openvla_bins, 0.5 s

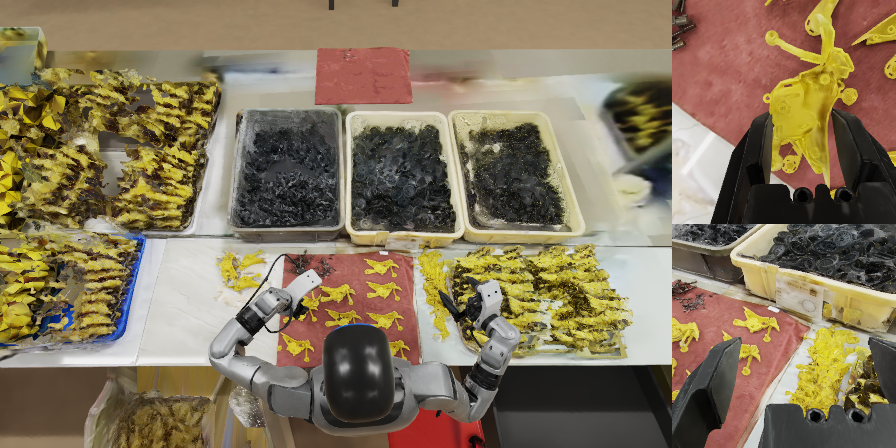R 304 159 1010, -46 -58 68, 89 -36 29, 84. L -98 231 1131, 30 26 92, 66 64 -39, 38. Camera 1148, -1 -50 -87

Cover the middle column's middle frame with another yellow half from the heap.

128 128 128 128 128 128 255 161 138 126 129 149 164 104
